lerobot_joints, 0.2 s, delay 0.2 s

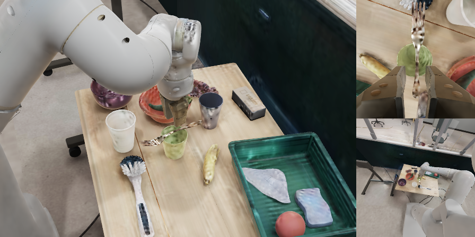R joints -4 42 57 89 -36 66 46, 525 19 139, 0 1 -100, -26 96 1, 29. Camera 231 -831 971, 25 69 -68, 94 -34 0
{"j1.pos": -4.3, "j2.pos": 42.2, "j3.pos": 56.6, "j4.pos": 89.0, "j5.pos": -35.7, "j6.pos": 66.2, "j7.pos": 45.7, "grip.pos": 20}

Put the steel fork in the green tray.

{"j1.pos": -3.4, "j2.pos": 46.0, "j3.pos": 55.5, "j4.pos": 90.3, "j5.pos": -39.5, "j6.pos": 62.7, "j7.pos": 48.0, "grip.pos": 19}
